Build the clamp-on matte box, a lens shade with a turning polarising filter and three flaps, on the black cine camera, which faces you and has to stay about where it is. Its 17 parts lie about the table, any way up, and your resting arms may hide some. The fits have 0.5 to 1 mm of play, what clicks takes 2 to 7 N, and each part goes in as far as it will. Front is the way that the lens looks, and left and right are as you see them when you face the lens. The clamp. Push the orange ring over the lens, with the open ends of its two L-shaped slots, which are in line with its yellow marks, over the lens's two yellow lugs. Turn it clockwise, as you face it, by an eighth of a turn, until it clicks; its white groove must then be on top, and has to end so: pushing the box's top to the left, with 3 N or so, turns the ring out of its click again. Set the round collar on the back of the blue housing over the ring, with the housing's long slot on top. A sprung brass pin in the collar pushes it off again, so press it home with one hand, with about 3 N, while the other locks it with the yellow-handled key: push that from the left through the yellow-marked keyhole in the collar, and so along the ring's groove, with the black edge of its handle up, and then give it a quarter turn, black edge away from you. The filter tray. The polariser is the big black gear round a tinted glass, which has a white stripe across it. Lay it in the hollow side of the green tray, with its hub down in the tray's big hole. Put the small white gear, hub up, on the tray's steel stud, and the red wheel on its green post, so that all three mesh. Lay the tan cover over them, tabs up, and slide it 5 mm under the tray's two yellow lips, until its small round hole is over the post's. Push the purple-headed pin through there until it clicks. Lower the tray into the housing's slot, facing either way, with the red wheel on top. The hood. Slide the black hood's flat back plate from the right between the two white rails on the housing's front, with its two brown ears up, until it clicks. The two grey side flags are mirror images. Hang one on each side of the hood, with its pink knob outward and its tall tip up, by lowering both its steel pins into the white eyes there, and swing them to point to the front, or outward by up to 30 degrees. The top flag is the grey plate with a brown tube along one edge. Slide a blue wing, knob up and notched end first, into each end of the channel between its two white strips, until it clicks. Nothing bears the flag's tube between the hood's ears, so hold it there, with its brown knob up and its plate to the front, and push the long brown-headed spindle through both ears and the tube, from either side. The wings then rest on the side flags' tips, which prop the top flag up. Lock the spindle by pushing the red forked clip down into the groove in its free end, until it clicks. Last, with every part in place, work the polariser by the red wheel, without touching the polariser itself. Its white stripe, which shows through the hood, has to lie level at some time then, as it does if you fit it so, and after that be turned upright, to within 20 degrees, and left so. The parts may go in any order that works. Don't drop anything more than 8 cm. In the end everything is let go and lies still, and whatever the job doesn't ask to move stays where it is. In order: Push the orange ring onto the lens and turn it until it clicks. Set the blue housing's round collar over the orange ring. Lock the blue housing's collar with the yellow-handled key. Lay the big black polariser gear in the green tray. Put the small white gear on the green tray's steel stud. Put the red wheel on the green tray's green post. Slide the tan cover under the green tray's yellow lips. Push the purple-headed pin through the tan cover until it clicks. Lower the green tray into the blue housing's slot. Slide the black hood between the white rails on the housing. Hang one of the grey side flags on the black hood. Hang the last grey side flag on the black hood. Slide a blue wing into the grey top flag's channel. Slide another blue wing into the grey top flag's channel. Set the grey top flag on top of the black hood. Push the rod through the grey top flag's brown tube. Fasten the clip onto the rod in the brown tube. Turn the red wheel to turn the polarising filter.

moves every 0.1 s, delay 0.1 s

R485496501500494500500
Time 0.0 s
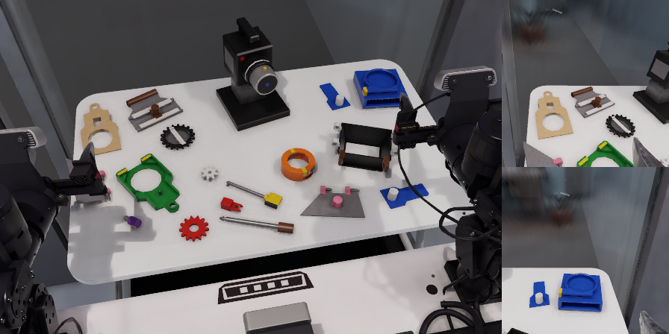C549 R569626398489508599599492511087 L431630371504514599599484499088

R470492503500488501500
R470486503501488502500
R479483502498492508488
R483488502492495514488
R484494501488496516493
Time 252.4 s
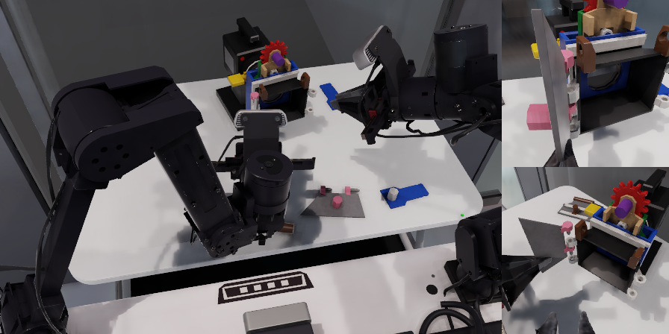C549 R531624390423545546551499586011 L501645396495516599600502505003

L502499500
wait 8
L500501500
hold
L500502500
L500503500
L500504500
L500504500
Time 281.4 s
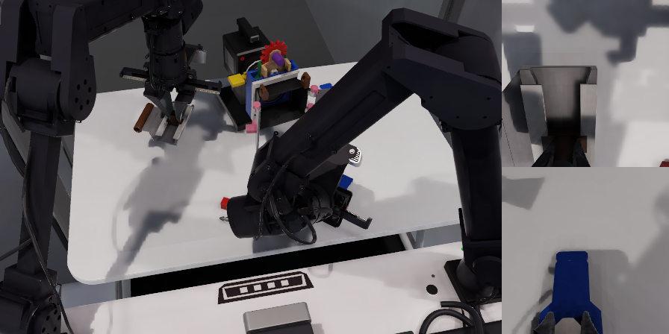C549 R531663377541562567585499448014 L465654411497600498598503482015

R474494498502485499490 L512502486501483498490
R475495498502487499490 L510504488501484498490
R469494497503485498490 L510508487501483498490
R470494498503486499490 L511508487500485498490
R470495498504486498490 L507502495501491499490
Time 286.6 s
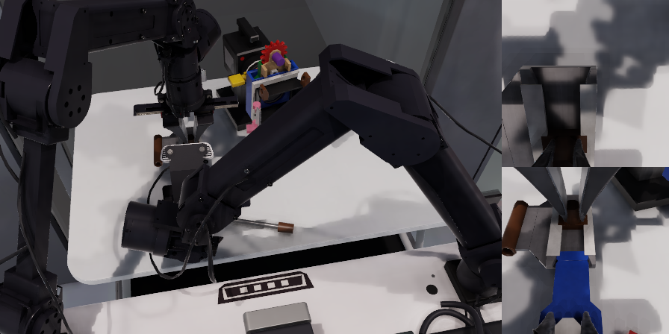C549 R475659378490549587599499512014 L472659402500600499599500514015

R499499505
R499499503
hold
hold
hold
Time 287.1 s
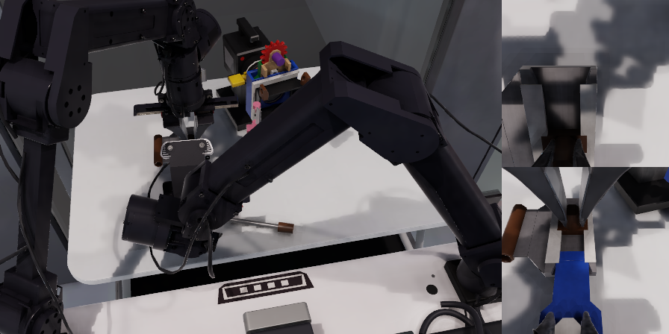C549 R475659380490549587599499512014 L472659402500600499599500514015

hold
hold
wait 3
R499500503500501500514
R499500506
R500500505501501500496
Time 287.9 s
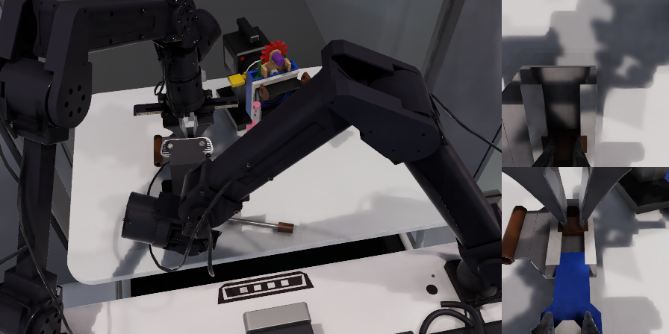C549 R474659380490550586599500512021 L472659402500600498599500514015

R500501504501500499488
R499501504501500499493
R500502505
R500502506
R500502506
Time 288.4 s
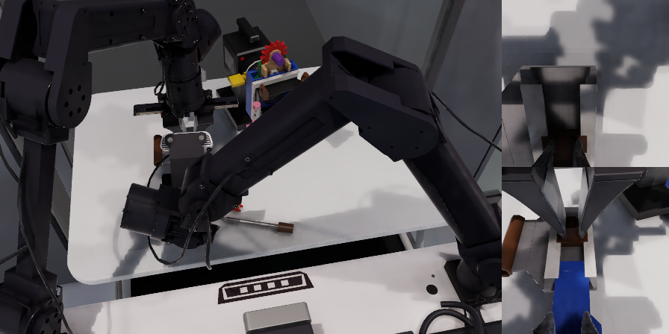C549 R474658383490549587599500511015 L472659402500600499599500514015

R500502505501500500500
R500502504
R500502505502500500500
R501501505
R501501506503501500500
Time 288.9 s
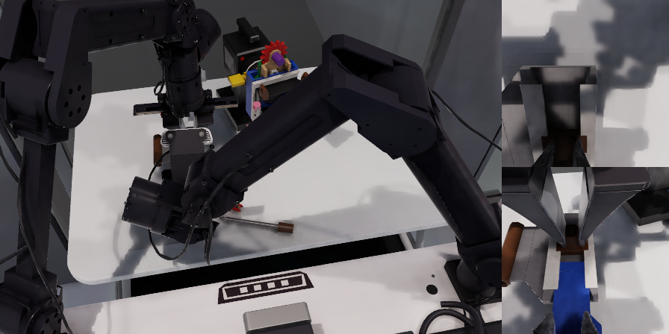C549 R474658385490548587599501511015 L472659403500600499599500514015

R501501505
R501500506 L500500498
R501501506 L501500498
R501501506 L501500498
R501501505 L501500497
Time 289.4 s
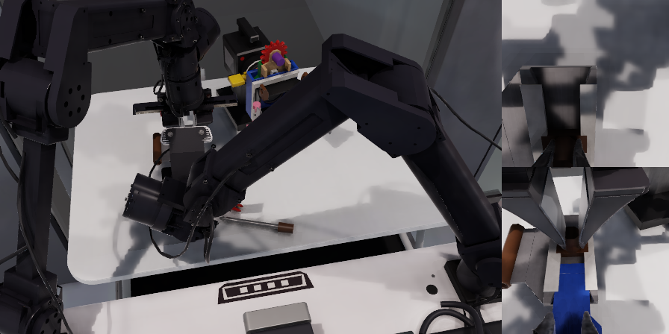C549 R473658386489547588599501512015 L472659403500600500599500514015

R501502504 L501500498
R501502502
R501503501 L499500503
R500502500 L499500503
L499500503
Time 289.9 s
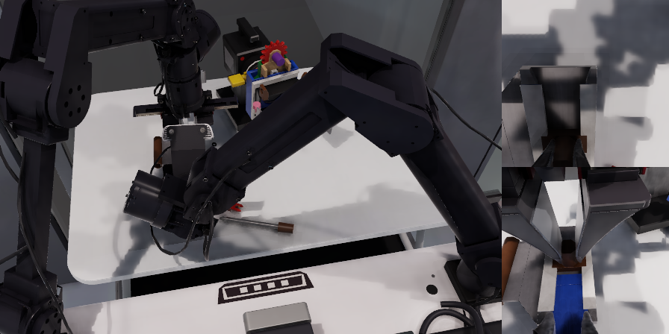C549 R474658388491546588599501510015 L472659402501600497599500514015

L499499503
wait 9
R500500502
R500500504
R500500505
R499500506
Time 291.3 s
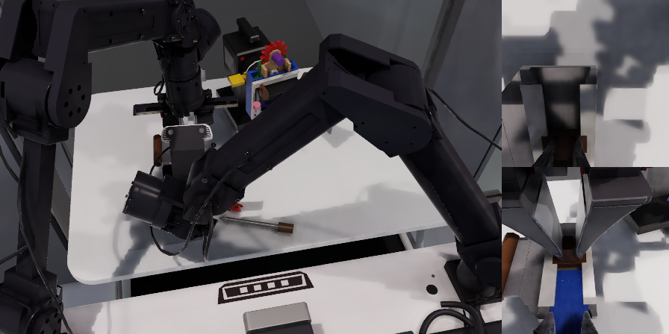C549 R474658388491546589599500510015 L472659402500600499599500514015

R499501507
R499501507 L501501498
R499501506 L501501498
R498501506 L501501498
R498502504 L501501498
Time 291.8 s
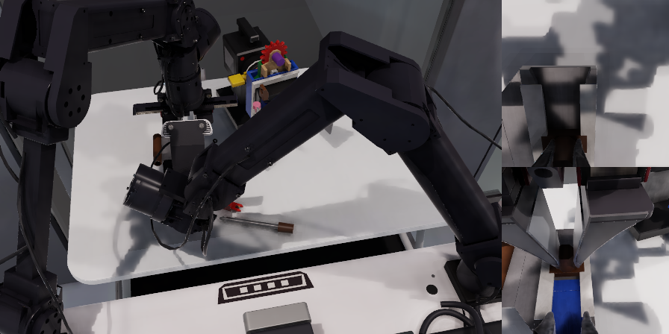C549 R474658391491545589600499510015 L472659403500600499599500514015

R498502502
R498502501
R498501501
R498501501
hold
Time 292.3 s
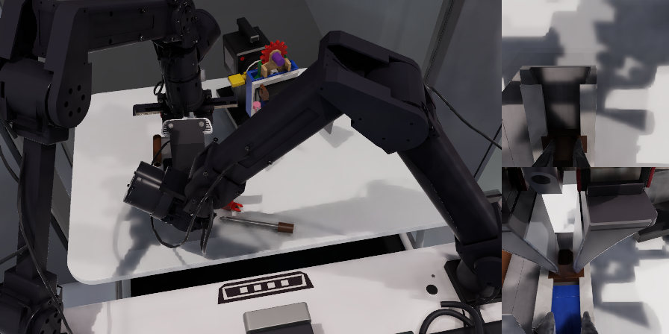C549 R474658391491545589600499510015 L472659402500600499599500514015

hold
hold
hold
hold
R501501493498499499507
R501501485497498499507
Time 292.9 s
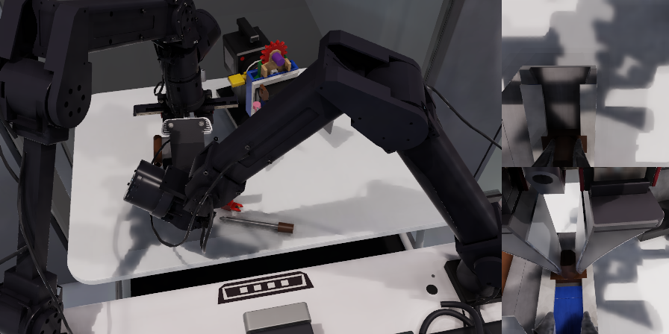C549 R473659391491546588599500510016 L472659402500600498599500514015

R501501481497498499500
R501499483497498500500
R502498491
R502498494
R502499493
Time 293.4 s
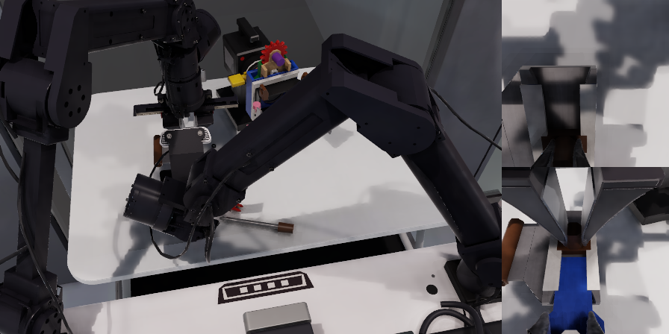C549 R473660385489550586599499513021 L472659402500600498599500514015

R501499494499500500490
R501498497499500500490
R501497499500500500494
R501497500
R501497500
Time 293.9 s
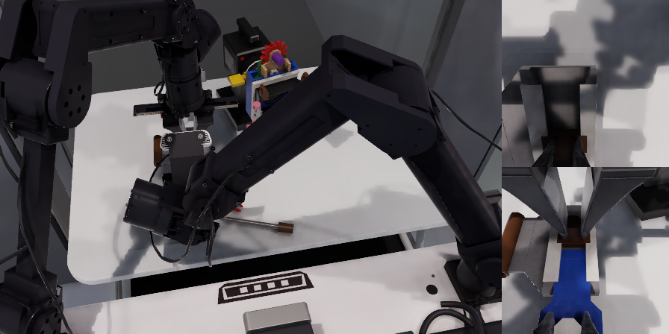C549 R474660384489550586599498514015 L472659402500600498599500514015

R500497500
R500497502501501501507
R500497504
R500497506502501501500
R500497506503501501500
R500497507503501501500
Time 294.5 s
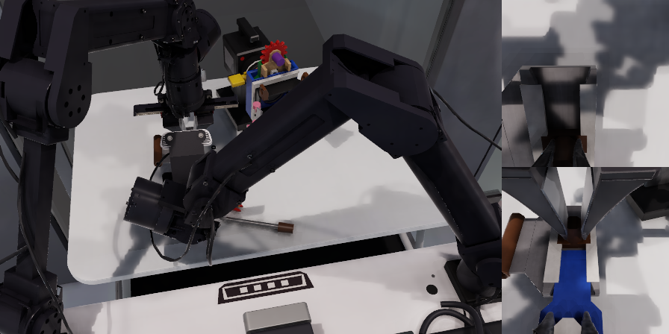C549 R474660384489550586599499514015 L472659402500600499599500514015

R500496508504501501500
R500496508504501501500
R500496508504501501500
R501496507504502501500
R501495506504502501500 L501500498
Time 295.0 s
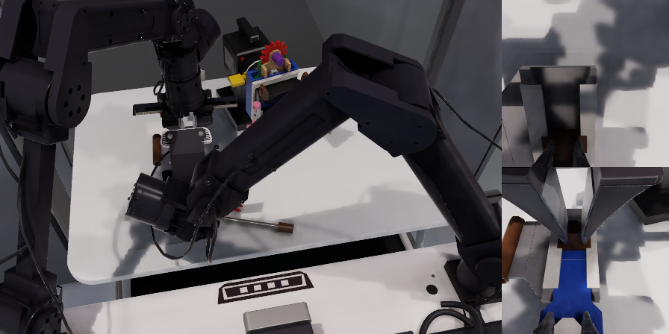C549 R473660386488549586599500514015 L472659403500600500599501514015

R502495505504502500500 L501500498
R501495505504502500500
R501495505503502501500
R502495505503502500500
R501496505503502501500
R501496505503502501500
R501496504503502501500 L501500498
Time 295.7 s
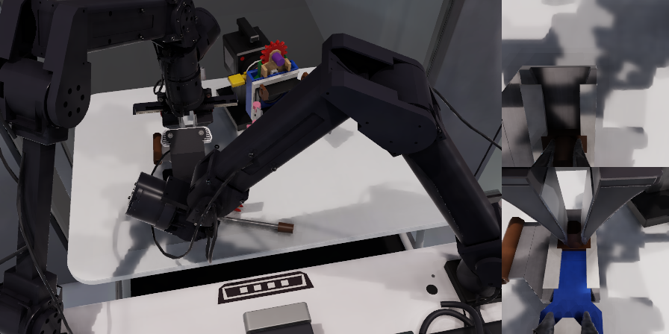C549 R473660386488548587599500514015 L472659403500600500599500514015

R501497503 L501501497
R501498502 L500501497
R500498502 L500501497
R500498502 L500501497
R500499497498500499500 L500501497
R500501492496499499500 L500501497
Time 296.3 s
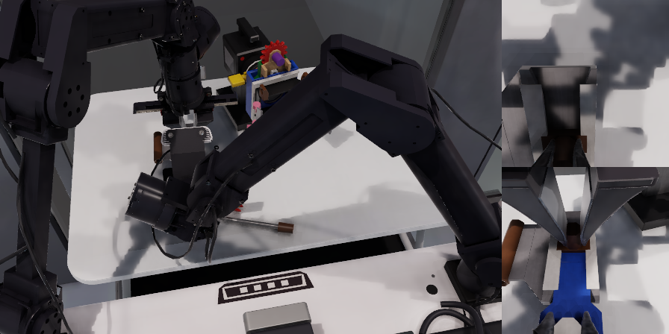C549 R474659387489547588599499513015 L472658404501600501599499514015

R500502492496499499514 L500501497
R499502494496499500510 L499501498
R499505493495498499505 L498501504
R499508491494496498500 L496500512505498502490
R499509490494496498500 L496500510504498502490
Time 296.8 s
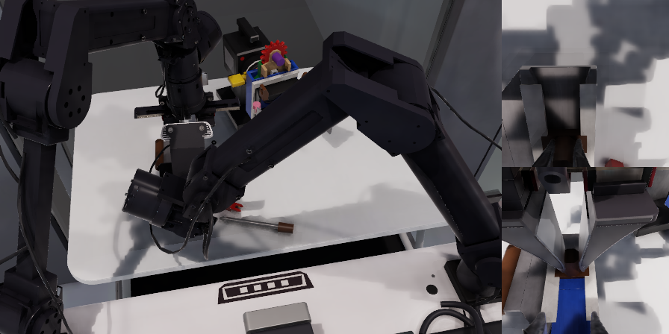C549 R474657388491546589599500510025 L473659400501600496599499513015

R499509490494496499500 L498499506
R500504482494496499505 L499499504
R501496476496498499505 L500499503
R514492477497498499500
R528492481497498499500
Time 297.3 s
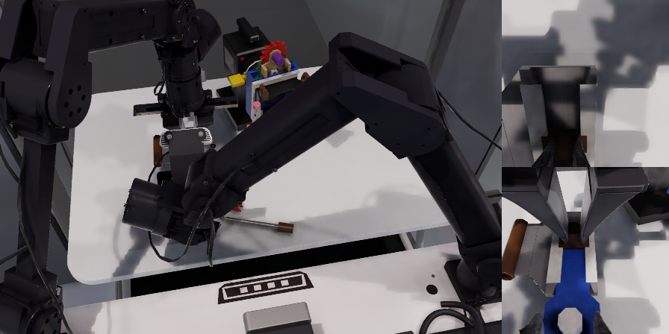C549 R475656381489549586599499514029 L472659402500600498599500514015

R532494485496499499500
R533498491495498499500 L496502502500505501490
R536502495494497499500 L493503503500509501490
R536503498494497499500 L491503504500512502490
R523502499496497500500 L493502503501509501490
